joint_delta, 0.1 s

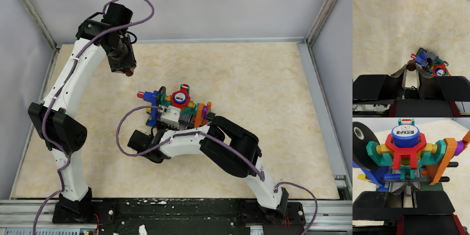R joints 67 123 77 -30 74 75, 305 5 57, 90 -33 -29, -35 -94 0, 12. L joints -21 114 125 -74 -11 -31, 419 158 239, 49 1 -87, 19 -98 9, 26. Camera -167 -35 953, 49 4 -87, 1 -100 -4

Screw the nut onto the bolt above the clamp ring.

R510503522430483547496 L500500500500500500474
